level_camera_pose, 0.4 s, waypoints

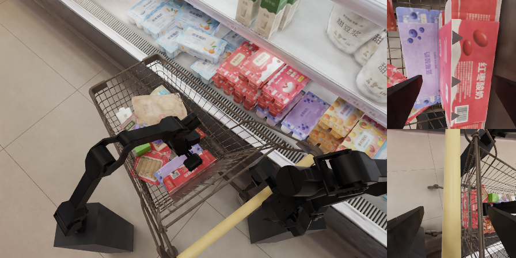R 162 704 137, -57 82 -9, -56 -30 77, 80. L -25 1056 379, 24 96 -17, 57 -28 -77, 86. Camera 1206, 0 90 44, 100 0 0
R541676284443582491444470577080 L494764345524596483557472423086

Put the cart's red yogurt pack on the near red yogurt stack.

R542674284444582490443470577080
